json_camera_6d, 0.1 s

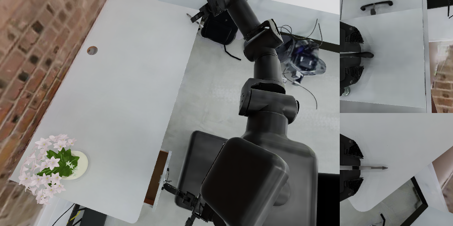R 149 -573 972, -39 -17 90, 74 -65 20, 7. L -20 401 881, -88 -37 29, -15 -37 -92, 9. Camera 778, 0 -29 -96
{"right": {"position": [0.149, -0.573, 0.972], "rotation": [-0.551, -0.744, -0.378, 0.736, -0.647, 0.200], "gripper": 0.007}, "left": {"position": [-0.020, 0.401, 0.881], "rotation": [-0.443, 0.854, -0.273, -0.146, -0.370, -0.918], "gripper": 0.009}}

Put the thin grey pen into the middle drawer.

{"right": {"position": [0.150, -0.572, 0.974], "rotation": [-0.551, -0.744, -0.378, 0.736, -0.647, 0.200], "gripper": 0.000}, "left": {"position": [-0.036, 0.396, 0.883], "rotation": [-0.444, 0.856, -0.264, -0.153, -0.363, -0.919], "gripper": 0.000}}
